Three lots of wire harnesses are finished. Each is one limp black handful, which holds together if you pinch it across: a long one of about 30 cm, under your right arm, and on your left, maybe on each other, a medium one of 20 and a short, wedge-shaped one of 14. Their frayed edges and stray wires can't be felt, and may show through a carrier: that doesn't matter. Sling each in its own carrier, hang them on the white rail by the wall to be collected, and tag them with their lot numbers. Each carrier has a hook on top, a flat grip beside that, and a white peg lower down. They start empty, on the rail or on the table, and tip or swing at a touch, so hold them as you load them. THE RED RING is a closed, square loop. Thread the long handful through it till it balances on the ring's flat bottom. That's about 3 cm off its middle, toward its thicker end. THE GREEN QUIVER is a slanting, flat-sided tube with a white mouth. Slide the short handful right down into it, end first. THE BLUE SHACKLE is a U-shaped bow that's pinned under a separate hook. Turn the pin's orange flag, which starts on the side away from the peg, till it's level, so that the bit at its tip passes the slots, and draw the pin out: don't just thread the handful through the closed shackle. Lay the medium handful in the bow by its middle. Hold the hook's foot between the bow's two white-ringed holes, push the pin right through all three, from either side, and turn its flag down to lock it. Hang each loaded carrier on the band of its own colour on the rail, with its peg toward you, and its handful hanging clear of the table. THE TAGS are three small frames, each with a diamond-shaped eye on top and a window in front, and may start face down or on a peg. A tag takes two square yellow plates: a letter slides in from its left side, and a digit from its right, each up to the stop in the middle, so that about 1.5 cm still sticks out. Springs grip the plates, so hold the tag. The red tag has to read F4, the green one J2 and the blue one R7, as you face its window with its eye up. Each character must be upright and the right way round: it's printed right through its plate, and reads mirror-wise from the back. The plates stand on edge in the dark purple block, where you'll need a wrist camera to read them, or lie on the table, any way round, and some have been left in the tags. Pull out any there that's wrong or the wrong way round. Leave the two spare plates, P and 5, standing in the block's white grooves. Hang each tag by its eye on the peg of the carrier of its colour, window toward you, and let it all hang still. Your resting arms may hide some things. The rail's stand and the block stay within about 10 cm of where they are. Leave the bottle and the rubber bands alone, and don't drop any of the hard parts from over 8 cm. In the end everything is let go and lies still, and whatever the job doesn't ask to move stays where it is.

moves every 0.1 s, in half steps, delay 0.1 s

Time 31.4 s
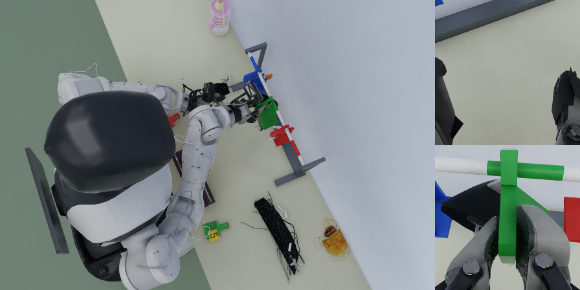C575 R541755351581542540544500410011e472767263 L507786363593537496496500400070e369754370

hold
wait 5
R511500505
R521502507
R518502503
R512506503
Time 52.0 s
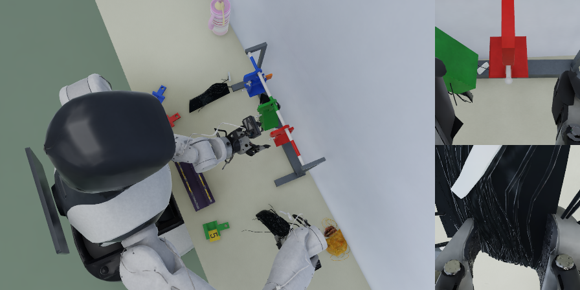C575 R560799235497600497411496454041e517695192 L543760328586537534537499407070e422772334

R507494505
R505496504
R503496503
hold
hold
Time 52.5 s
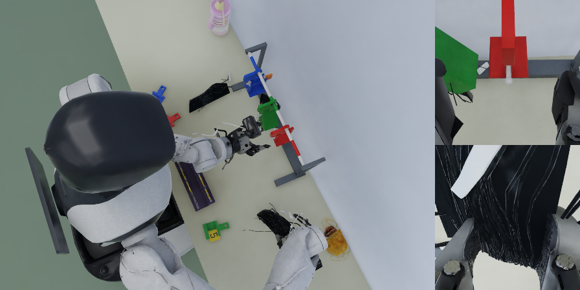C575 R561798236498600498411497454041e517694192 L543760328586537534537499407070e422772334

hold
hold
L521502507502500501465
L541504515502500501465
L543504516500500500476
L533508514500500500494
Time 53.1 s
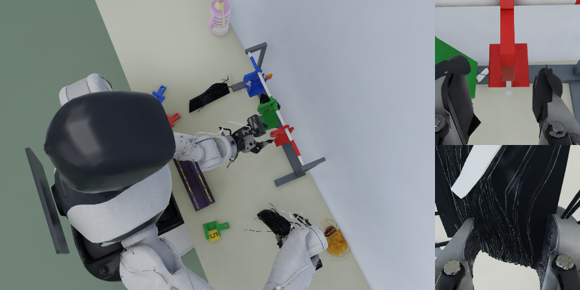C575 R561798236498600498411497454041e517694192 L547761330586537534537500407039e425771334

L530510512
L528510512
L517504505
L506500500
L501498498500500500465
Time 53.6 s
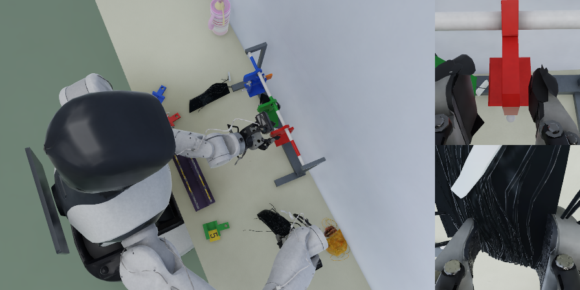C575 R561798236498600498411497454041e517694192 L553763332586537535538500407035e429770335

L501500498500500500465
L501500498500500500479
L501500498500500500491
L501500498500500500491
L500500500500500500491
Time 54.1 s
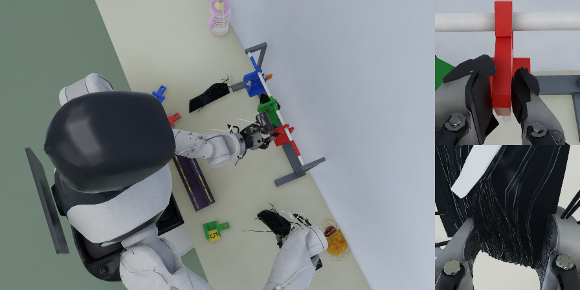C575 R561798236498600498411497454041e517694192 L554763332586537535537500407011e429770335

L500496500
L502490501
L504486502e512496514
L504484502e514496514
L502476501
L500470500
L498466499
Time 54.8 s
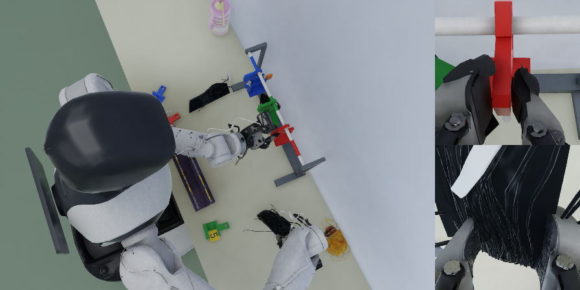C575 R561798236498600498411497454041e517694192 L554762332585539534537500407011e431769336

L498466499
L500476500
L501488498
L500494500
L500494500
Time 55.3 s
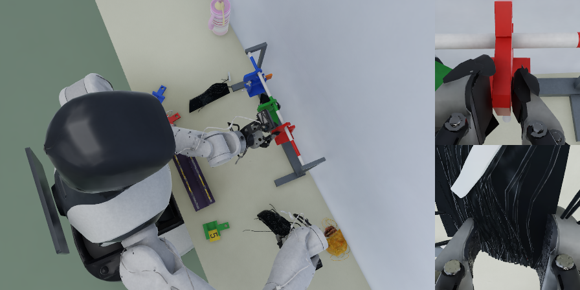C575 R561798236498600498411497454041e517694192 L553757332586538535538500407011e432769336

L500494500
L500494500
L500494500
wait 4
L493496497
L483494493
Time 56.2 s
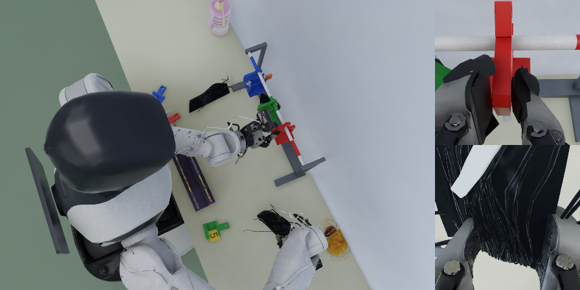C575 R561798236498600498411497454041e517694192 L553756332586537535538500407011e432769336

L471504486
L468510484
L473512487
L476510490
L477512493
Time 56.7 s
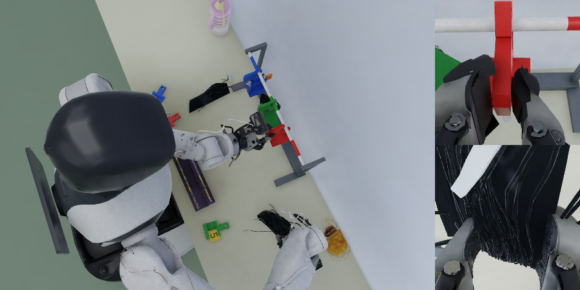C575 R561798236498600498411497454041e517694192 L547756329586536535537500407011e428770336

L482512492
L483510493
L485510494
L485510494
L483510493
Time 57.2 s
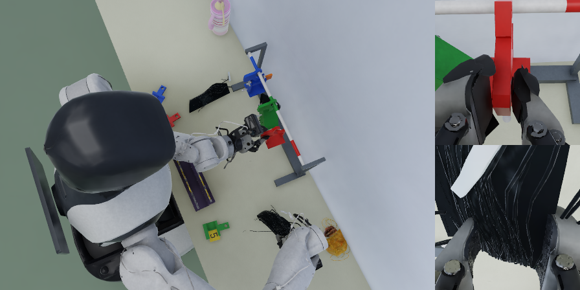C575 R561798236498600498411497454041e517694192 L543756328586536535537500407011e425771336

L487508495
L494508498
L498508499
L498508499
L498508499
L498508499
L498506499
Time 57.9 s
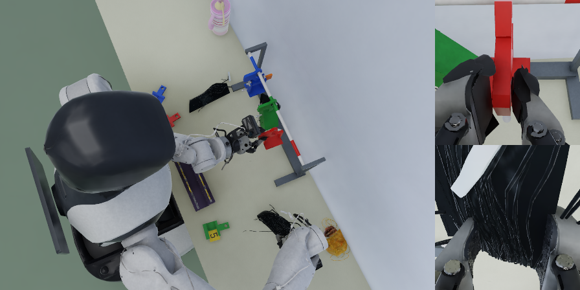C575 R561798236498600498411497454041e517694192 L542757327586537535537500407011e424772335

hold
hold
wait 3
R501494509500484500500
R500488520502470501500
R499486528503466503500
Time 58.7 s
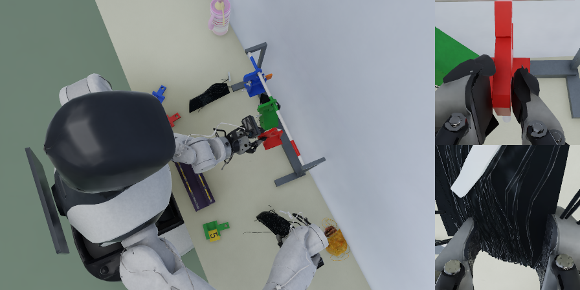C575 R561797237498600498415497447041e517694193 L542758327586537535537500407011e423772335

R501486524501466503500e511472535
R502486520499464502500e512466540
R506484518499464502500
R503484519501466503500
R502484522501466503500
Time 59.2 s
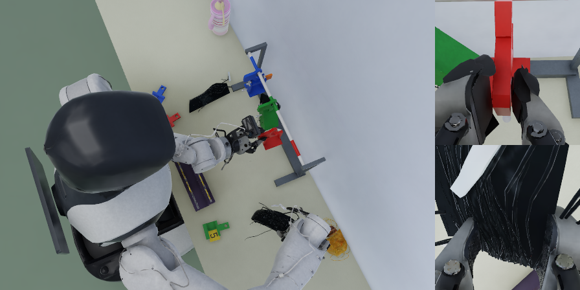C575 R563793242496600499437496422041e520689200 L542758327586537535537500407011e423772335

R503484525501466503500e506464548
R503484523501466503500e505456556
R505482515497464501500
R504480521498466499500
R502474531499466502500
